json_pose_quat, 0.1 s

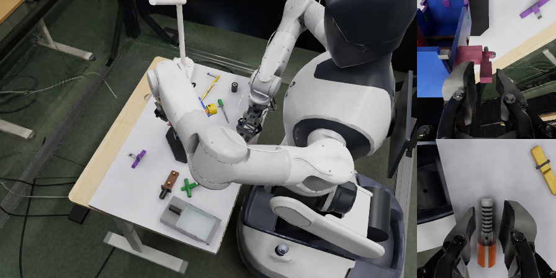R 250 -45 23, 8 50 -86, 99 -16 0, 28. L 481 121 264, 13 -15 -98, 72 70 -1, 22. Camera 110 743 1244, 19 -51 -84, -94 -35 0
{"right": {"position": [0.250, -0.045, 0.023], "rotation": [0.170, -0.736, -0.624, -0.201], "gripper": 0.028}, "left": {"position": [0.481, 0.121, 0.264], "rotation": [0.089, 0.388, 0.916, -0.042], "gripper": 0.022}}

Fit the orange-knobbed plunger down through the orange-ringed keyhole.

{"right": {"position": [0.250, -0.042, 0.018], "rotation": [0.170, -0.737, -0.623, -0.200]}, "left": {"position": [0.480, 0.121, 0.263], "gripper": 0.021}}
